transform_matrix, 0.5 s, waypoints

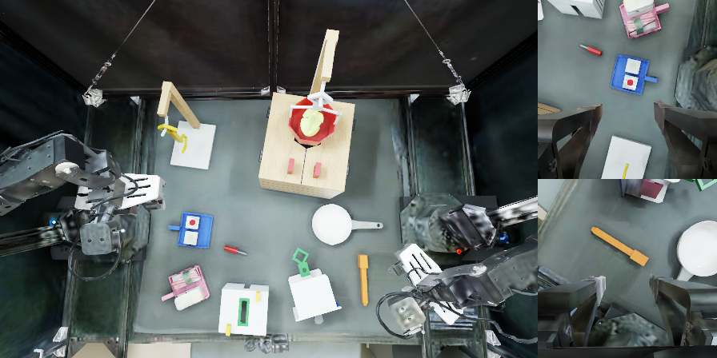R -114 -280 212, -14 22 -97, 85 53 -1, 42. L 40 260 295, -30 -11 -95, -11 99 -8, 48. Camera -1 1 881, 17 2 -98, 0 -100 -2
right matrix: -0.510 0.848 -0.143 -0.114 0.820 0.529 0.217 -0.280 0.260 -0.006 -0.966 0.212; gripper: 0.042
left matrix: -0.949 -0.111 -0.296 0.040 -0.081 0.990 -0.112 0.260 0.305 -0.082 -0.949 0.295; gripper: 0.048

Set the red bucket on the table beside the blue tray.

right matrix: -0.510 0.848 -0.142 -0.114 0.820 0.530 0.218 -0.280 0.260 -0.005 -0.966 0.211
left matrix: -0.802 -0.511 -0.309 0.069 -0.375 0.833 -0.406 0.203 0.465 -0.210 -0.860 0.354
